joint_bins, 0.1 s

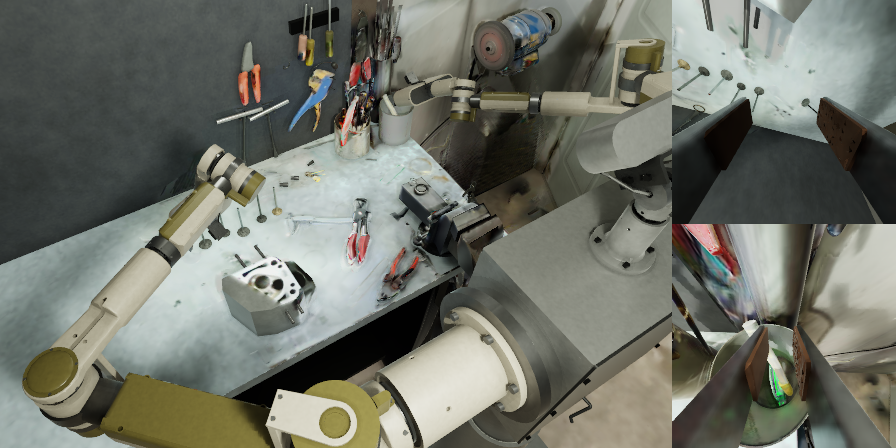R joints -21 65 -57 -149 -33 -118, 847 -338 142, 80 3 -60, 4 -100 0, 21. L joints 2 45 -102 -67 86 97, 575 376 235, 33 16 -93, -43 90 0, 60. Camera -121 442 1069, 54 -31 -78, -50 -86 0

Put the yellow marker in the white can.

128 128 128 128 128 128 62 128 128 128 128 128 128 182
